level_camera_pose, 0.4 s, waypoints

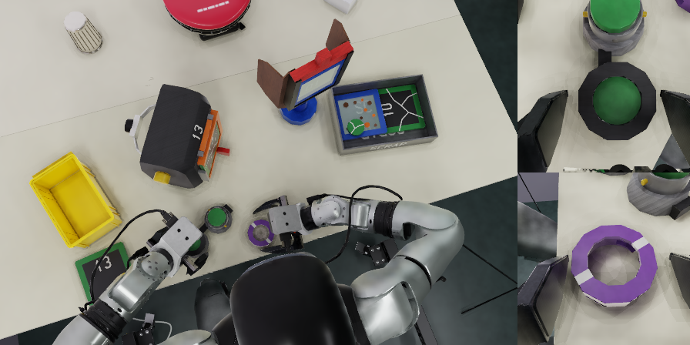R 6 939 104, -84 52 -17, -20 -1 98, 74. L -135 917 78, 38 84 40, 72 0 -69, 72. Camera 955, 0 97 24, 100 0 0
R502735276416552483480499598074 L466729269538584540572500431072

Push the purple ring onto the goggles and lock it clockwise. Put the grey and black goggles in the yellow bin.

R502735275416552482479500598075
